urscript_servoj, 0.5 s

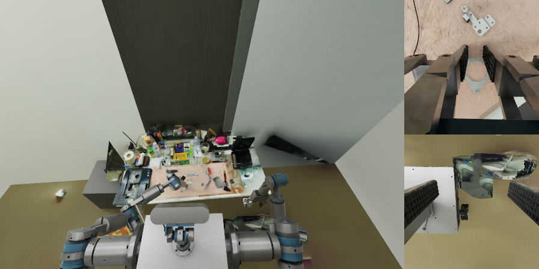R joints 118 -61 -85 -115 39 140 13, 288 -410 223, 2 1 -100, 0 -100 -1, 92. L joints -115 -100 146 -61 -9 65 -20, 542 54 20, 27 -20 -94, -58 -81 1, 22. Camera -109 -45 1377, 67 -3 -74, -3 -100 2
servoj([2.0654, -1.0603, -1.4898, -1.9989, 0.6834, 2.4449, 0.2305]) # right
rq_move(4) # right
servoj([-2.0086, -1.7402, 2.5522, -1.0646, -0.1648, 1.1272, -0.3479]) # left
rq_move(195) # left

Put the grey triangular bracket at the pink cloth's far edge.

servoj([-1.9619, -1.7272, 2.5551, -1.1337, -0.0952, 1.1630, -0.4541]) # left
rq_move(198) # left
